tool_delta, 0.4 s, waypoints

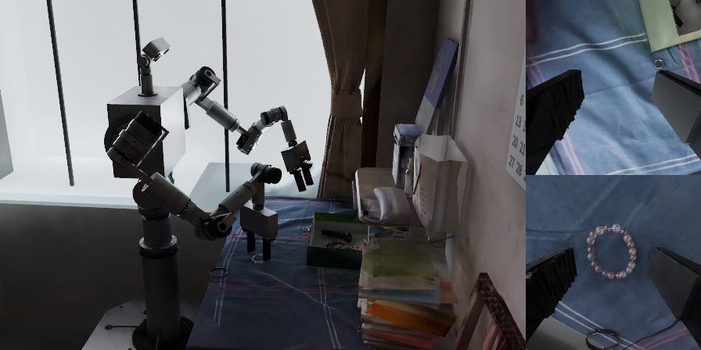R -14 889 1675, 1 100 0, 66 0 -75, 68. L 166 778 2017, 31 94 -16, -45 -1 -89, 64. Camera 921, 0 34 94, 100 0 0

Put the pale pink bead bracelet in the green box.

R500501518500499496499 L500500500500500500501
